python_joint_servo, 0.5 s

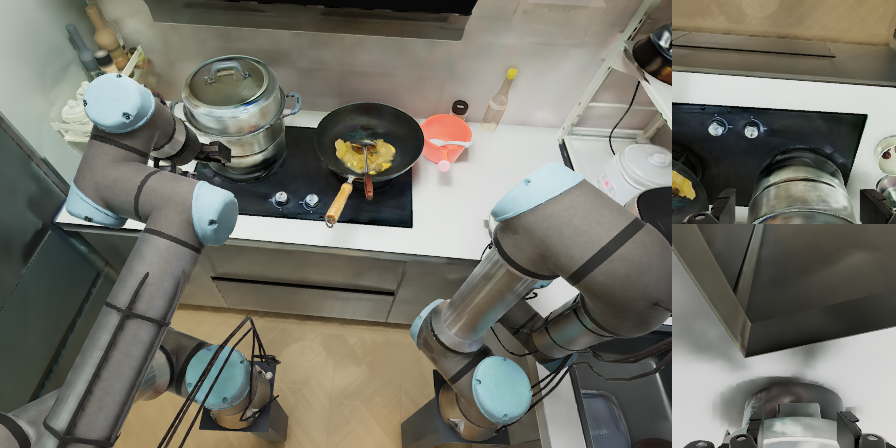R joints 39 -80 159 -207 -70 -24, 413 -437 66, 63 -23 -74, 35 94 0, 54. L joints 73 -126 111 -102 -82 -16, 373 343 424, 47 1 -88, -2 100 -1, 87. Camera -162 49 1031, 55 1 -84, 4 -100 1
right.servo_j([0.680, -1.397, 2.775, -3.609, -1.224, -0.417])
right.gripper.move(0.054)
left.servo_j([1.276, -2.197, 1.942, -1.789, -1.433, -0.282])
left.gripper.move(0.087)

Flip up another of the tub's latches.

right.servo_j([0.719, -1.167, 2.732, -3.806, -1.247, -0.385])
